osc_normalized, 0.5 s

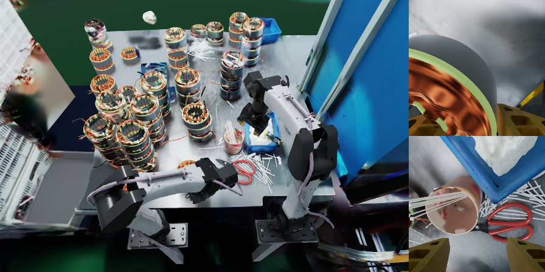R 346 -126 177, 11 9 -99, -66 -73 -14, 46. L 151 100 94, 39 29 -87, -86 -23 -46, 28. Camera -183 48 898, 57 0 -82, -3 -100 -3

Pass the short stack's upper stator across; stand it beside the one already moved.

[-0.177, 0.342, 0.130, 0.091, -0.049, -0.337, 0.03, 0.144, -0.404, -0.046, 0.038, -0.121, 0.012, 1.00]
